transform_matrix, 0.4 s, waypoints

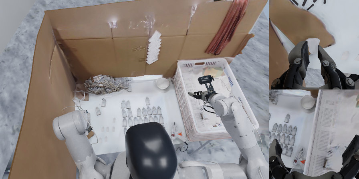R 455 -344 384, 77 21 -60, 26 -97 -2, 126. L 314 403 50, 4 14 -99, 17 -98 -14, 16. Camera -90 34 1214, 56 1 -83, 0 -100 -1
right matrix: 0.581 0.256 0.772 0.455 0.140 -0.967 0.215 -0.344 0.802 -0.017 -0.598 0.384; gripper: 0.126
left matrix: 0.986 0.166 0.035 0.314 0.159 -0.977 0.143 0.403 0.058 -0.136 -0.989 0.050; gripper: 0.016

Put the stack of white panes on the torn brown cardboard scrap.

left matrix: 0.984 0.173 0.034 0.306 0.167 -0.977 0.132 0.403 0.056 -0.124 -0.991 0.050; gripper: 0.000
